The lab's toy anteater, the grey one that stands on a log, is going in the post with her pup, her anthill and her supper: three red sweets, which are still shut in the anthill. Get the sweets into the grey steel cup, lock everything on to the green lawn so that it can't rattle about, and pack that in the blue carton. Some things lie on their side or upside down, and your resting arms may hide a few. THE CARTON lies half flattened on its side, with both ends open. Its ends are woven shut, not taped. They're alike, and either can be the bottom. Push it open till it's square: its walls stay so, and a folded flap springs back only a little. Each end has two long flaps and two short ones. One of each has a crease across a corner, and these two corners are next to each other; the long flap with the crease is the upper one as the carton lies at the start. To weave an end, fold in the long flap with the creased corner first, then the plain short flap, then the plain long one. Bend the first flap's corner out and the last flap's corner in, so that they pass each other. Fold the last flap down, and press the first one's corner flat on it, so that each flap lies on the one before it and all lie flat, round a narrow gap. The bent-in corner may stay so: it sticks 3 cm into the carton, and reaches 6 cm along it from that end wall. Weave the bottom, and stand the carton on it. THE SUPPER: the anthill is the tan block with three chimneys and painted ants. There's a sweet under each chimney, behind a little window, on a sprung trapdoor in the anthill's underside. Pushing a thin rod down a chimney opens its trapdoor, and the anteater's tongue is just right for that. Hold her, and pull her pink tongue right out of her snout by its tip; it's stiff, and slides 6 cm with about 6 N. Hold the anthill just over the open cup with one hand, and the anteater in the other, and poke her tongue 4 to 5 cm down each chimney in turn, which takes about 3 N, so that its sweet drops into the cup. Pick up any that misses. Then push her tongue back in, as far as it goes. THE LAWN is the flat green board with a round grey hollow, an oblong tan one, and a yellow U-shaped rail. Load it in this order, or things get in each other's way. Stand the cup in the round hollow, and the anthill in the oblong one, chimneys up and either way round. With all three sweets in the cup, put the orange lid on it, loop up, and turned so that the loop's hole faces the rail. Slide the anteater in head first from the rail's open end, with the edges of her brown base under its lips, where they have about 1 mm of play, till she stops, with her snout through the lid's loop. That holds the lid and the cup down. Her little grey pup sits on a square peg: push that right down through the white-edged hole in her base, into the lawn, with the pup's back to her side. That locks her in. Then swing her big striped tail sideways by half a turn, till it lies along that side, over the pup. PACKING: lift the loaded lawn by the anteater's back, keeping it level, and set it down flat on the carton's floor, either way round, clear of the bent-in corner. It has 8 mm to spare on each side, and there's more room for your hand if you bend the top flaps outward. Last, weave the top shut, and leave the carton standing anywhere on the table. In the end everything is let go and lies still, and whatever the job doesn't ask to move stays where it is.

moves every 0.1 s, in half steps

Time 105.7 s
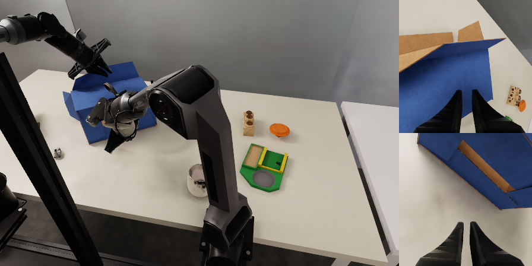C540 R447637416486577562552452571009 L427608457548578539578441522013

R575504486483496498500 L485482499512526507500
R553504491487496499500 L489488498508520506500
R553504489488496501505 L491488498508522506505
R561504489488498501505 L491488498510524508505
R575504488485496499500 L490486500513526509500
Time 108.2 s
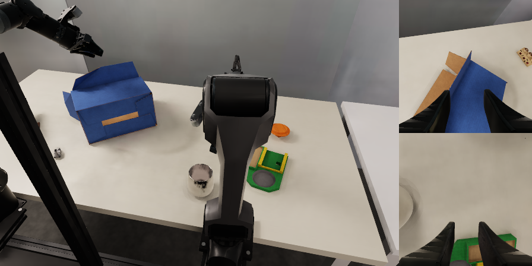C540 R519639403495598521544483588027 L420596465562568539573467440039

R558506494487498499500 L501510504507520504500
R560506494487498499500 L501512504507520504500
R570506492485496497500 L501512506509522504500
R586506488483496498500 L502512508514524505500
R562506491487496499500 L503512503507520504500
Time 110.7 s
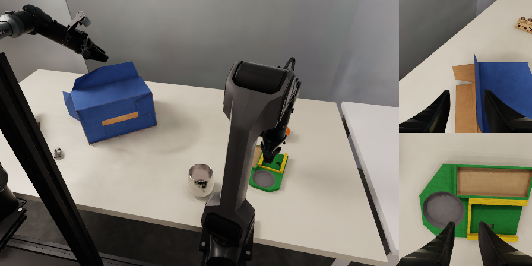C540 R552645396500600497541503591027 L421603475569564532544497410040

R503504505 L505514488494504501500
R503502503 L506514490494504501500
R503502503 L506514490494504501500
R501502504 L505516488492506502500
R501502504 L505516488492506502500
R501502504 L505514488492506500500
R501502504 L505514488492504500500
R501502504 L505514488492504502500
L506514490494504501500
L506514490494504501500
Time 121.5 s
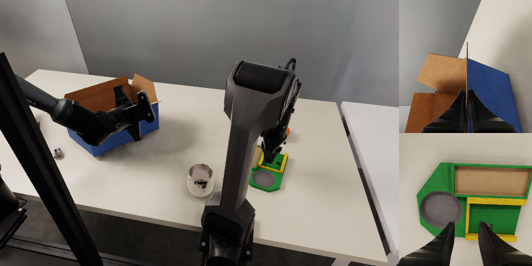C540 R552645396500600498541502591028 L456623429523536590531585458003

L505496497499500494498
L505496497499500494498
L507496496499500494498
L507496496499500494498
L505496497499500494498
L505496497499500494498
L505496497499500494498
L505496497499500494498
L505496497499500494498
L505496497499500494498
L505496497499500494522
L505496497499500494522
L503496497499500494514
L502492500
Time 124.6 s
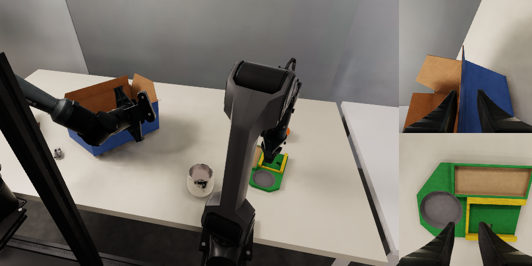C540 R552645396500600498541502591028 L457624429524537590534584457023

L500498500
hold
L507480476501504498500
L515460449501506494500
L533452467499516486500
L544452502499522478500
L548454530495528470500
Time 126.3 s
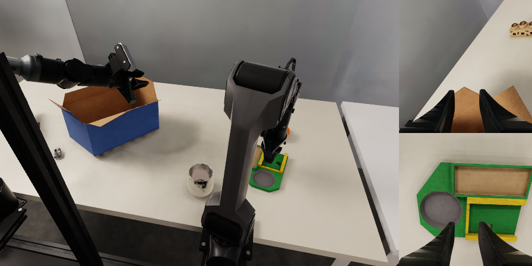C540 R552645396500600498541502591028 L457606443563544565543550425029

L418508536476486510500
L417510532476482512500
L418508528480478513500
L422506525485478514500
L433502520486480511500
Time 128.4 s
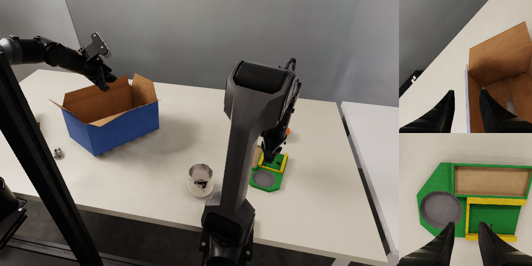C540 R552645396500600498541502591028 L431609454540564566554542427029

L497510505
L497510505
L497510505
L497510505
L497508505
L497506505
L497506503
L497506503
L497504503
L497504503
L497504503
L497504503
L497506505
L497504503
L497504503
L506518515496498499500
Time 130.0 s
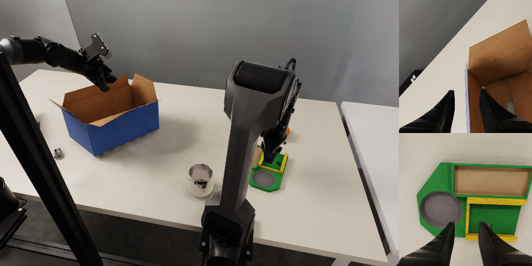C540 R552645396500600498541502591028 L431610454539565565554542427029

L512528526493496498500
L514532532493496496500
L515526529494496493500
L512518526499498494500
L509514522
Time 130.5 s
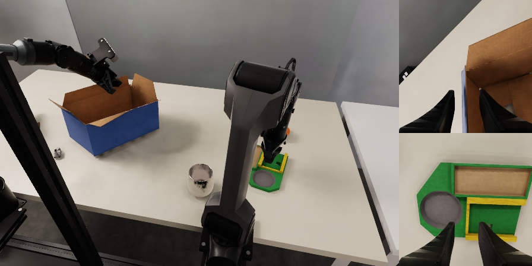C540 R552645396500600498541502591028 L433616458539568562556537425029

L505512521
L505510519
L505510519
L505510519
L504506516
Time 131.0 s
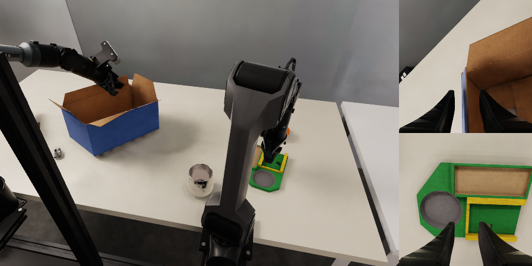C540 R552645396500600498541502591028 L434619460539568562556536425029

L501502512
L500498510
L500498510
L502498508
L502498508
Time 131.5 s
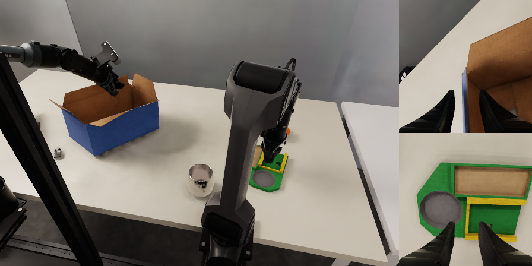C540 R552645396500600498541502591028 L434619461539568562556537425029

L502498508
L500498508
L502498508
L502498508
L502498508
L502498508
L502498508
L502498508
L502498510
L501496512
L500498508
L499498504
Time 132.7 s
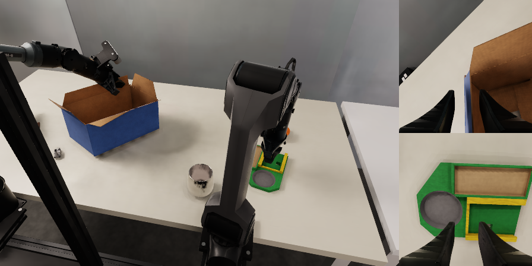C540 R552645396500600498541502591028 L434619462539567563556537426029

hold
hold
L500500502502500500471
L500500502502500500471
L500500502500500500486
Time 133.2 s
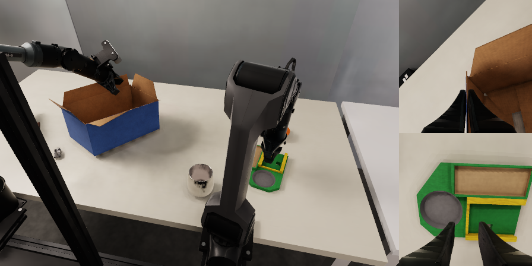C540 R552645396500600498541502591028 L434618462540566564556537426003

hold
hold
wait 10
L483502508489494490498
L469500516479488480498
L460498522471484474498
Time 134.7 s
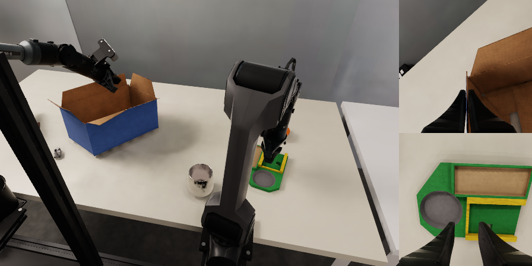C540 R552645396500600498541502591028 L431619464541568561561528426003

L459496524468482471498
L460494524468482469498
L460494524468482469498
L460496522472484468498
L460498520473484465498
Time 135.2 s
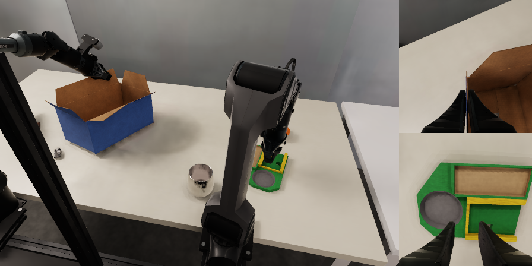C540 R552645396500600498541502591028 L423619469547571552574500433003

L459498518473484465498
L459498518473484465498
L459500518473484465498
L459500518473484463498
L459500516475484463498
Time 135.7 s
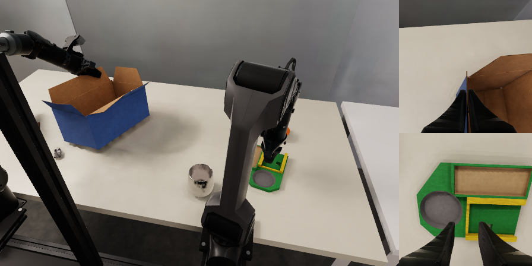C540 R552645396500600498541502591028 L412619474559567545579467448003

L458502514476484460498
L460502512478482460498
L462502511480482460498
L461504509480484460498
L461506507480484458498
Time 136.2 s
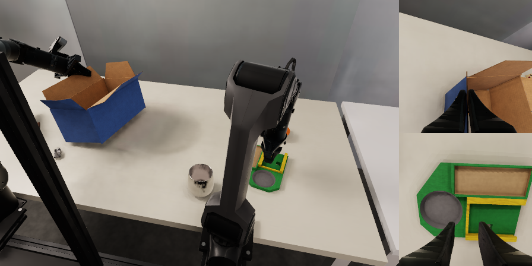C540 R552645396500600498541502591028 L402621478569556546572439466003

L454508505482480461498
L448506504485474462498
L445504503489472470498
L449502502492472475498
L457500500495476481498
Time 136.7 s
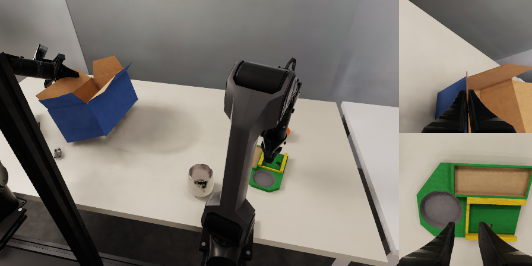C540 R552645396500600498541502591028 L390623480570546555562422486003

L475498500497484488498
L479494499501486494498
L479492499501486498498
L477492499502484500498
L477492499502486500498
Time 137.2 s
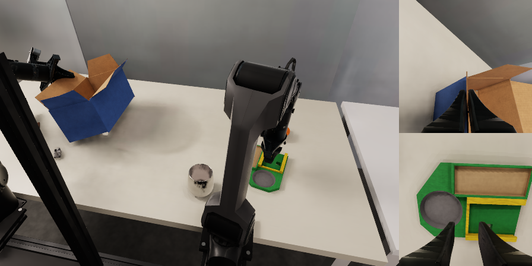C540 R552645396500600498541502591028 L386623480567543560559420492003

L477492499502486501498
L479492499502486501498
L479492499502488501498
L483492498502490501498
L487494499502494501498
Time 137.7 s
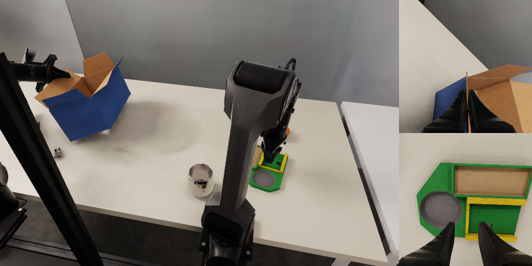C540 R552645396500600498541502591028 L382623480562543566560420497003

L493494498
L497494497
L497494497
L497494497
L497494497
L497494497
L497494497
L497494497
L500496498
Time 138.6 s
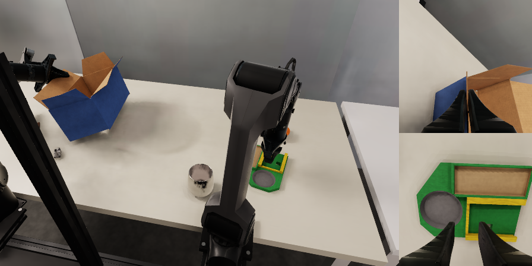C540 R552645396500600498541502591028 L382623480561543567560420497003

hold
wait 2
L506492499501498512498
L512486497504498526498
L518484496506496534498
L523488494507498537498
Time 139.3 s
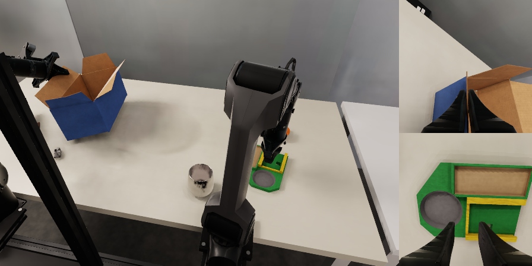C540 R552645396500600498541502591028 L383620480553549570571430495003

L521494495506498534498
L516498496505498530498
L514500497503498528498
L510500498501498520498
L504502499501498512498
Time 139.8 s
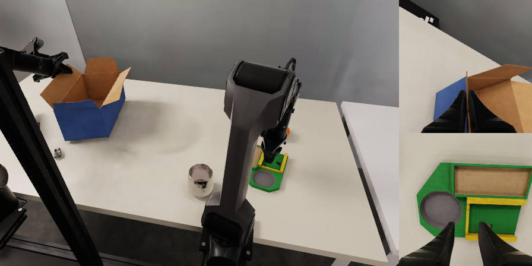C540 R552645396500600498541502591028 L386618479543555572582443494003

L502504500
L500504500
L502506500
L502506500
L504504499
L504504499
L504504499
L504504499
L504504499
L504504499
L504504499
L504504499
L502504500
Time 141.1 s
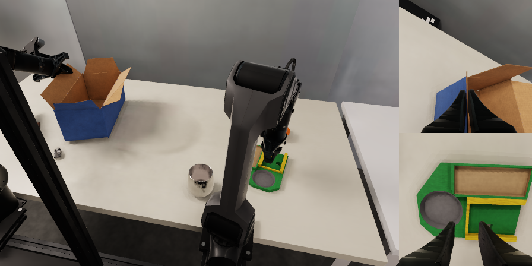C540 R552645396500600498541502591028 L386618479542555572583444494003

L502504500
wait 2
R504518499
R506532499502502500500
R508542498
R505540497502502500500
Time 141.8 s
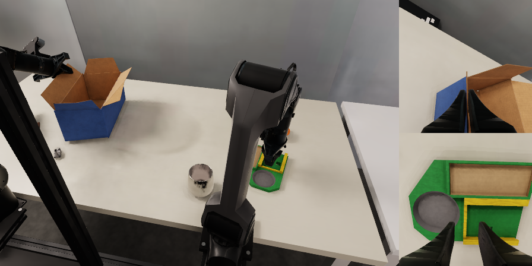C540 R554649397500600499542501591028 L386618479542555572583445494003

R503530495
R501526496
R499524496
R497524497
R497524495
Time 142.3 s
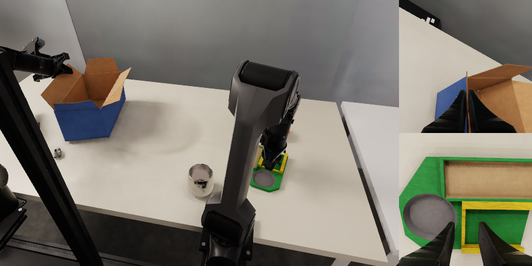C540 R554654397501600500542500591028 L386618479542555572583445494003

R497522495
R497520495
R497514495
R497510495
R495506495
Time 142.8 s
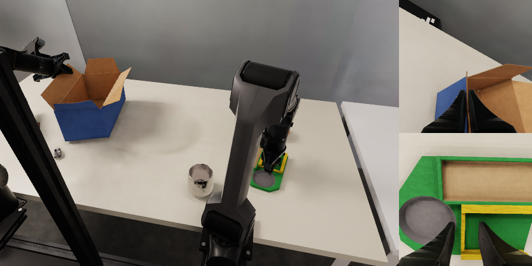C540 R554656397501600500542500591028 L386618479542555572583445494003

R494506493
R494506493
R496506493
R497506495
R497506495
R497506495
R497506495
R497506495
R497504495
R497502497
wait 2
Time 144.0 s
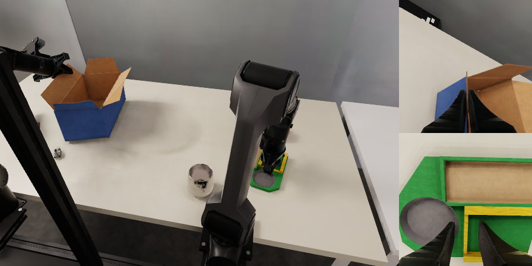C540 R554657396500600500542500591028 L386618479542555572583445494003

R498500500500500500473
R500500500500500500473
R500500500500500500488
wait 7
R493474504500510502498
R487450505500520502498
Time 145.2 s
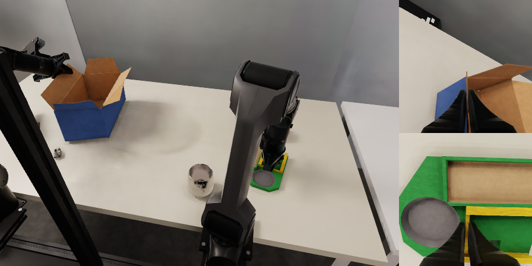C540 R554656396500600499544501590004 L386618479542555572583445494003

R477448514500534502498
R469454518499542502498
R464466521499548502498
R462472521499550502498
R462472523499550502498
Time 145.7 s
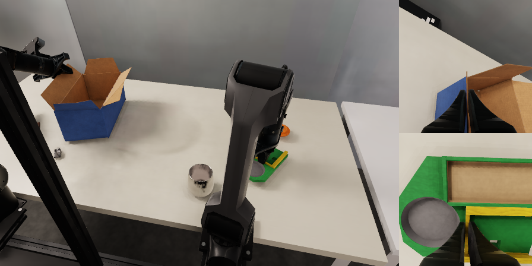C540 R548651399498600497569503573004 L386618479542555572583445494003

R463472525499550502498
R461472526498550500498
R459474526498550500498
R457476527498548500498
R455476527498548500498
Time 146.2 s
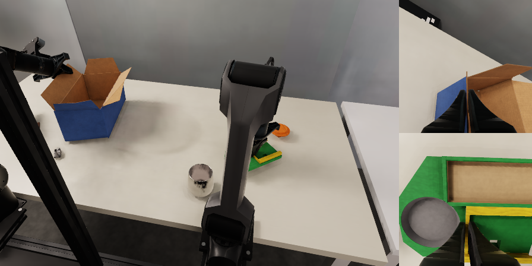C540 R540648404497600496589504545004 L386618479542555572583445494003

R453478528498550499498
R451480528498550499498
R450484531498550499498
R449488529498550499498
R447490529498550499498
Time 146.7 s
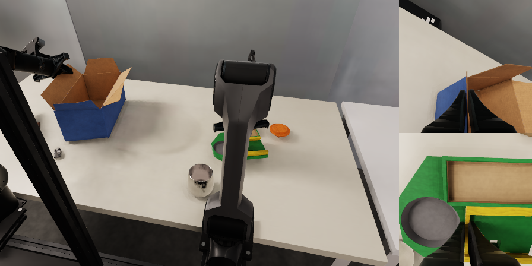C540 R530646409497600496599503511004 L386618479542555572583445494003

R447490529496550499498
R445490530498550499498
R443490530497550497498
R439492529497550497498
R439494529497548497498
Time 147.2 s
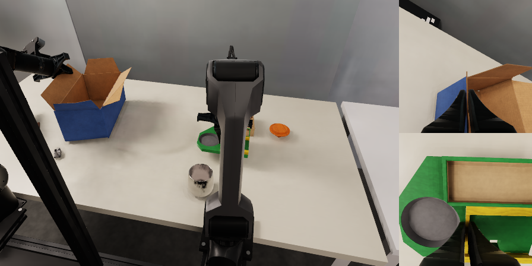C540 R518646415498600496597501476004 L386618479542555572583445494003

R439496527499548496498
R438496525499550496498
R438498523499550496498
R438498523501550496498
R438500523501548496498
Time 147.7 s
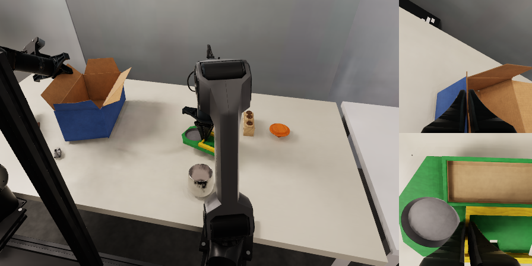C540 R505647420498600496583499444004 L386618479542555572583445494003

R437500521501548496498
R437502521501548496498
R439502519501550496498
R440504516501550496498
R442504514501548496498
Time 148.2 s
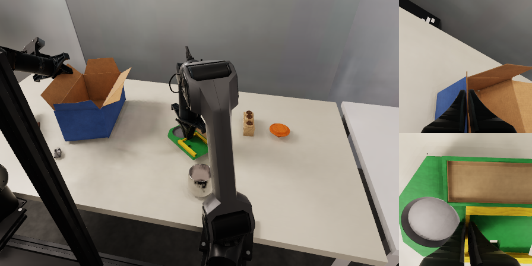C540 R492650424498600497559499419004 L386618479542555572583445494003

R443504512501548496498
R445504511501546498498
R465500506501532498498
R471502507501528498498
R473506507503524497498
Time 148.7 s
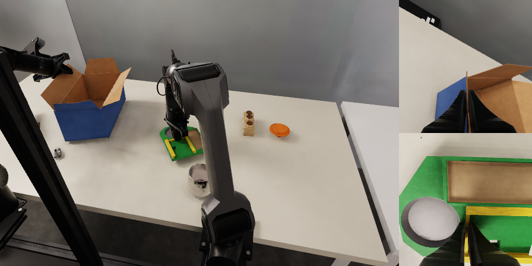C540 R483652425499600497535498406004 L386618479542555572583445494003

R473506507503524497498
R477504508503518497498
R486504510504510499498
R493506512504504499498
R496508511
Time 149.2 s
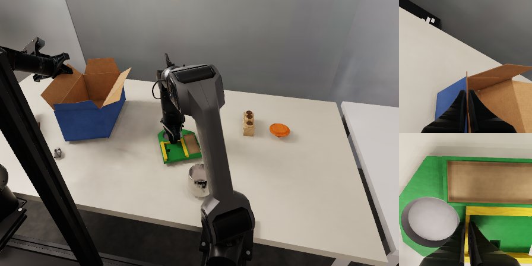C540 R480655424499600497525497403004 L386618479542555572583445494003

R498510509
R498510507
R499510504
R498508500
R500506498
